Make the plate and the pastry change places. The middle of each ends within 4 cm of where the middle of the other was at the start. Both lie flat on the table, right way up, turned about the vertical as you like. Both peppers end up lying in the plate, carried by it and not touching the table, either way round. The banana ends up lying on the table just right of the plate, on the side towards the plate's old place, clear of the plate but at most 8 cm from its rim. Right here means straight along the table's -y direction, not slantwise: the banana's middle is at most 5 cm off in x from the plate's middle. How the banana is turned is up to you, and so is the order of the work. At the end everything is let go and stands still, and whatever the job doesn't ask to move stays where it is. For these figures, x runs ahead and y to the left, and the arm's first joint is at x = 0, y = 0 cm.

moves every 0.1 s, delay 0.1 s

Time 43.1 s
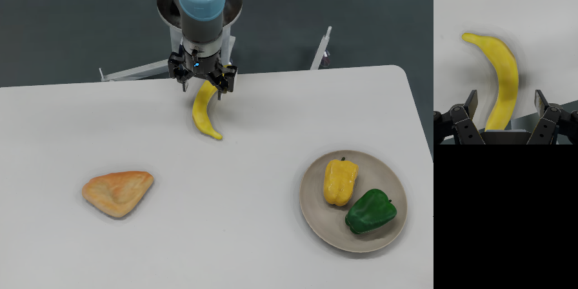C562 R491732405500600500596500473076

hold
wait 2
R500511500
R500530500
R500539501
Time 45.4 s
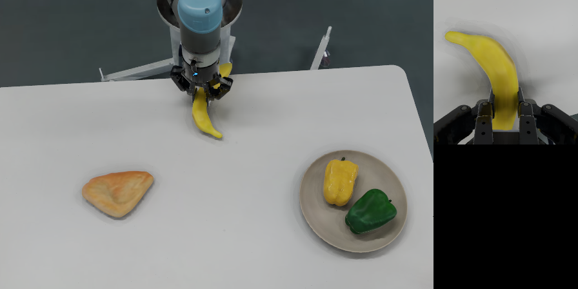C562 R491740406500600500596500473028

R500479500
R500492499
R500500500
hold
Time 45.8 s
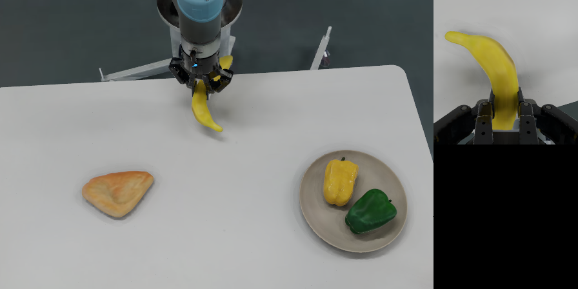C562 R491733406500600500596500473028

hold
R503499493
R513495475500499500490
R526492449500497500490
R539492426500495500490
R548497411501493500490
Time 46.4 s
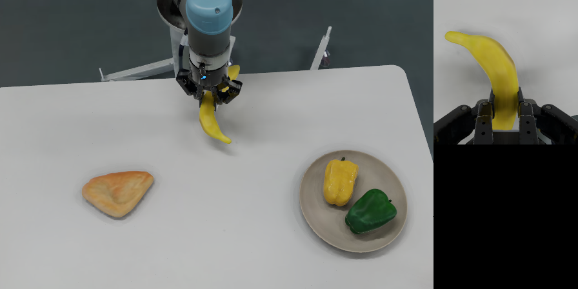C562 R497731394500600500597500475028

R553505405501493500490
R553513408501493500490
R548519419500494500490
R539520437500495500490
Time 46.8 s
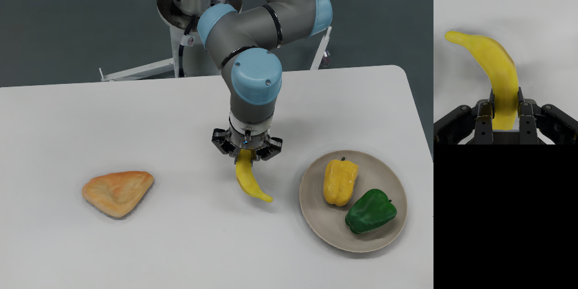C562 R516733360500600500599500484028

R525516461
R511508483
R503503496
hold
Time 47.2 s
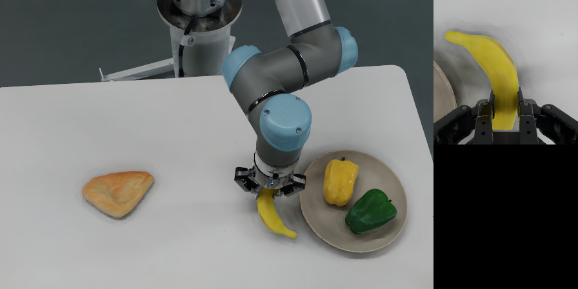C562 R525738347500600500599500487028

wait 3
R500505500
R500512500
R500515500
R500510501
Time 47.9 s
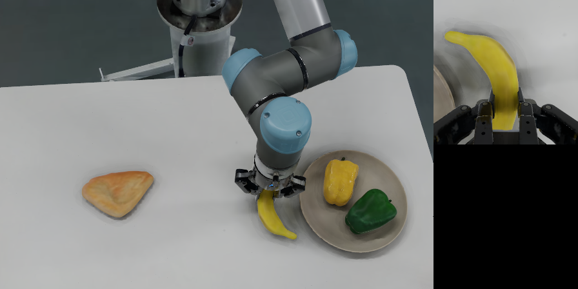C562 R525740347500600500599500487028

R500504501
hold
hold
hold
R499500500500500500540
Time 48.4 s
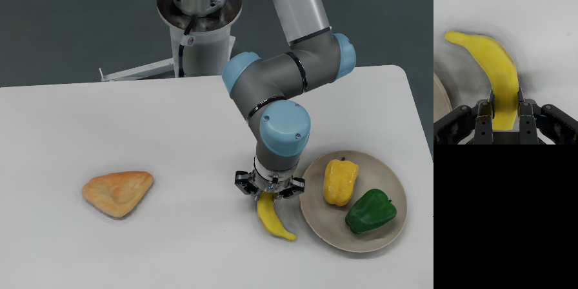C562 R525742347500600500599500487028

R500500500500500500540
R500490500500500500540
R500481500500500500540
R500463500500500500540
